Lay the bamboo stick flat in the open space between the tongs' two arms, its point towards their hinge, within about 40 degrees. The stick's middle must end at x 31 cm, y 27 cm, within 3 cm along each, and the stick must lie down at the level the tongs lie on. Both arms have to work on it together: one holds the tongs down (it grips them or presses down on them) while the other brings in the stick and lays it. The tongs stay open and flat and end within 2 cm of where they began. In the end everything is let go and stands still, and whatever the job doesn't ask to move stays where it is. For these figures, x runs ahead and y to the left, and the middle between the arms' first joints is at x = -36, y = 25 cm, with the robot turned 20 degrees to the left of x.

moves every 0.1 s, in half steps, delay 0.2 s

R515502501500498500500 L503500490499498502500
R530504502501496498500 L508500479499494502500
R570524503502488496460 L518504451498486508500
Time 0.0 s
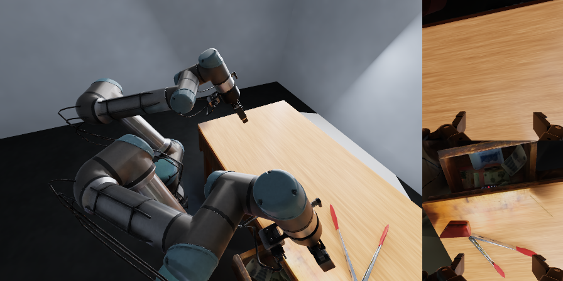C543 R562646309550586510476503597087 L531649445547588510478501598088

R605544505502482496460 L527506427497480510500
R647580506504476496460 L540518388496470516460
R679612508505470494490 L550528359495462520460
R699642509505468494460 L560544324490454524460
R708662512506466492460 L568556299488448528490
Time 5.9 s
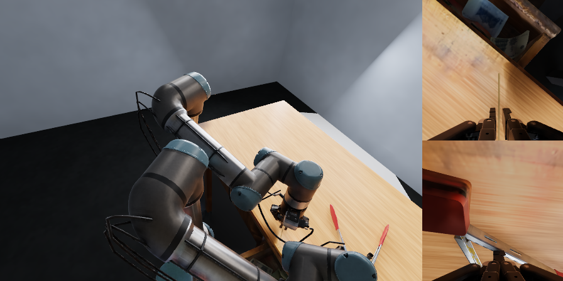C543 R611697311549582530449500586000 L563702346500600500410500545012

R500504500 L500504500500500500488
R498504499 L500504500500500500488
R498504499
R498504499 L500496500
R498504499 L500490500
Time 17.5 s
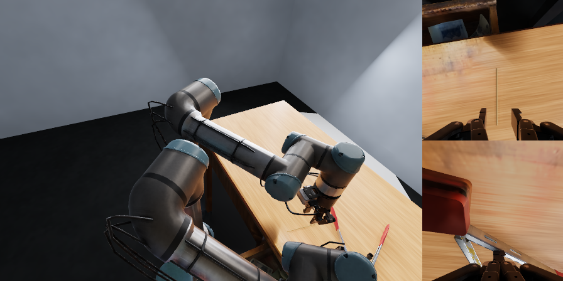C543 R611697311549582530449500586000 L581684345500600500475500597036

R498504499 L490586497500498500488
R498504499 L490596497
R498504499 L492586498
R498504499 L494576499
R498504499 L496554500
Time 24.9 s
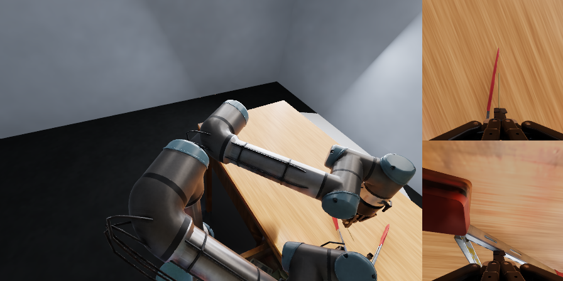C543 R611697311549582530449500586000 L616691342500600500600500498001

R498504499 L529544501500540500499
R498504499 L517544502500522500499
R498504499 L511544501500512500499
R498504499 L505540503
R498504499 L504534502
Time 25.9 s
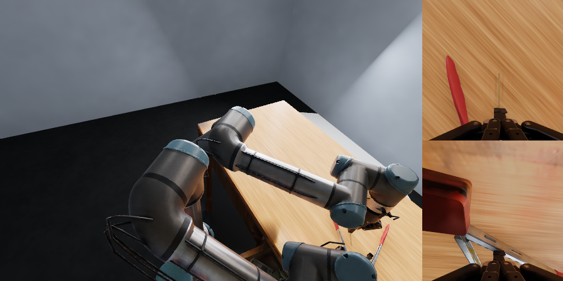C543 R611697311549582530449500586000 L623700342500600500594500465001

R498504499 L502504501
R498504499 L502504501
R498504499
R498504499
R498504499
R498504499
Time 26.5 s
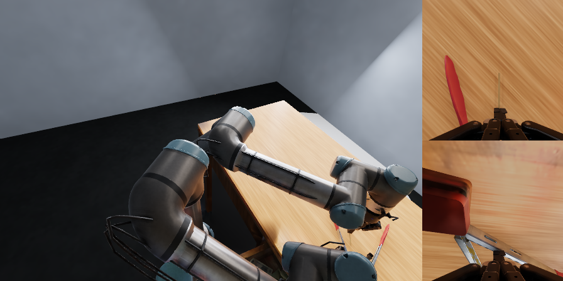C543 R611697311549582530449500586000 L623701342499600500594500465001

R498504499
R498504499
R498504499
R498504499
R498504499
R498504499
R498504499 L500498500500500500514
R498504499 L500498500500500500511
R498504499 L500498500500500500511
R498504499 L499500502500500500511
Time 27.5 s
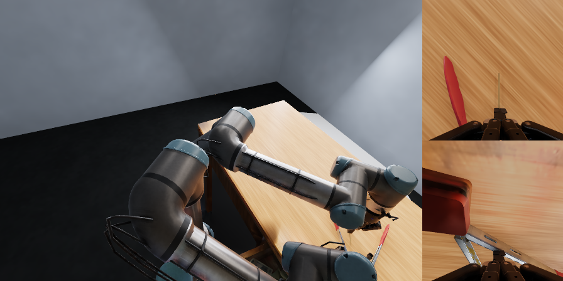C543 R611697311549582530449500586000 L623702342500600500594500465001

R498504499 L499492502
R498504499 L499484502
R498504499 L499462502
R498504499 L500442500
R498496499 L500422500
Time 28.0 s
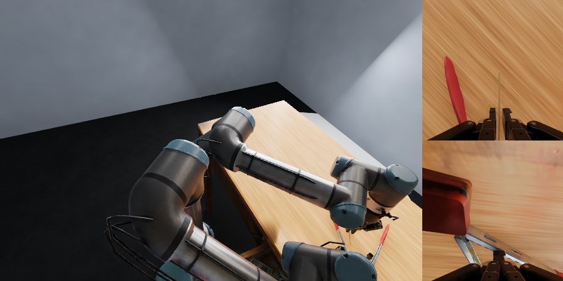C543 R611697311549582530449500586000 L623701342499600500594500465012

R498490499 L500408500
R495472497 L500406500500500500524
R491454496 L500408500500500500524
R483438489 L500422500500500500524
R476430486 L500438500500500500524
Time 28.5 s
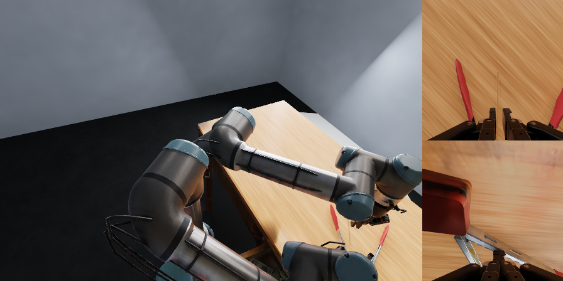C543 R611696311549582530449499586000 L623689342500600500594500465012

R474436485 L500458500500500500511
R476444486 L500476500
R483462489 L500488500
R489474495 L500496500
R493484496
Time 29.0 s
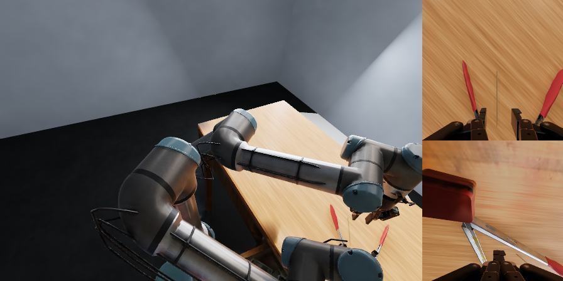C543 R608687309549582530449499586000 L623680342500600500594500465036

R496490498
R498494499
R500496500
hold
hold
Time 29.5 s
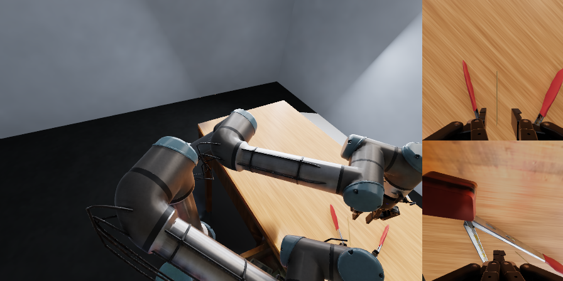C543 R607685309549582530449499586000 L623680342500600500594500465036

hold
hold
hold
hold
hold
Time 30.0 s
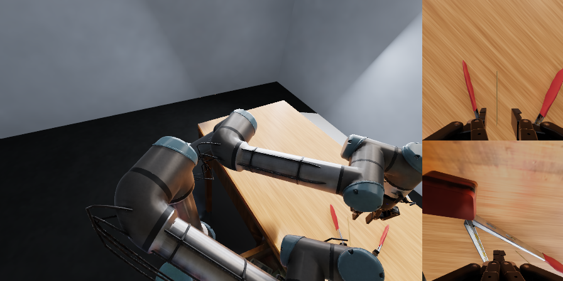C543 R607685309549582530449500586000 L623680342500600500594500465036

hold
hold
hold
hold
hold
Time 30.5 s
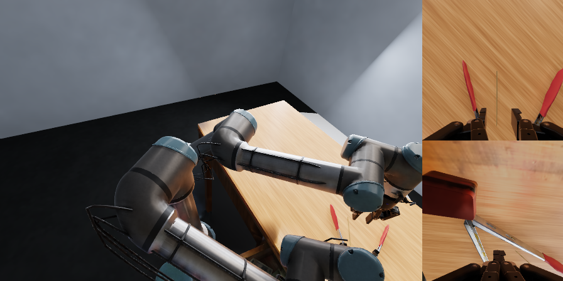C543 R607685309549582530449499586000 L623680342500600500594500465036

hold
hold
hold
hold
hold
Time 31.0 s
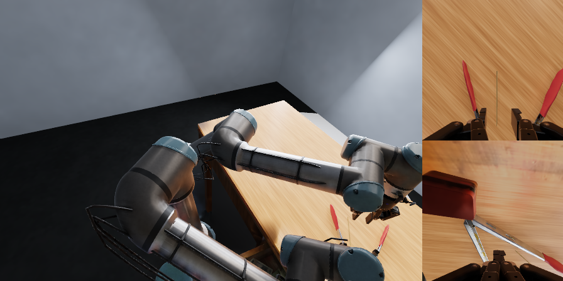C543 R607685309549582530449499586000 L623680342500600500594500465036

done
